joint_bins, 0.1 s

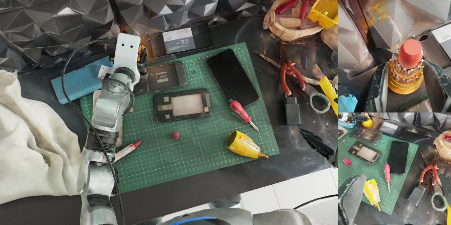R joints 38 -61 -96 -35 66 82 57, 161 -283 237, 74 32 -59, 36 -93 -6, 82. L joints -59 13 -24 31 -30 48 0, 447 6 40, 70 -38 -60, -47 -88 0, 34. Camera 145 5 822, 16 -5 -99, -27 -96 0

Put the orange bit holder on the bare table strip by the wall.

128 128 128 128 128 128 128 255 128 128 128 130 129 126 128 0
